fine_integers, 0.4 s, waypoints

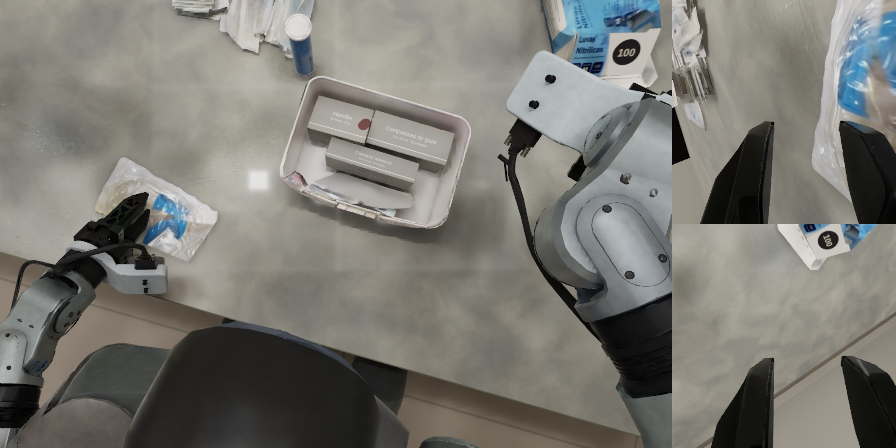R 344 -195 290, 47 -29 -84, 83 -17 53, 30. L 140 272 55, 78 -10 -62, -61 8 -79, 30. Camera 157 4 695, 7 2 -100, 31 -95 0
34352,-19470,28962,20421,15836,2744,3008,14011,27159,5536,-15885,18020,-8801,3030

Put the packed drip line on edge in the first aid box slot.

34340,-19523,28878,20469,15828,2705,2976,14729,27164,4227,-15913,17973,-8831,3016
